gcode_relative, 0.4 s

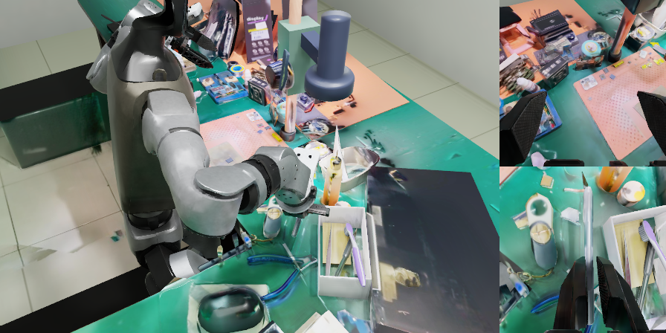R 205 -181 84, 32 36 -88, 80 -60 5, 8. L 168 275 174, 75 -33 -57, -38 -93 4, 82. Camera -66 -723 731, 23 71 -67, 95 -32 -2

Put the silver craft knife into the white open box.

T1 G91 G1 X11.7 Y-20.5 Z1.8 A-1.5 B-1.4 C3.4 S0.0
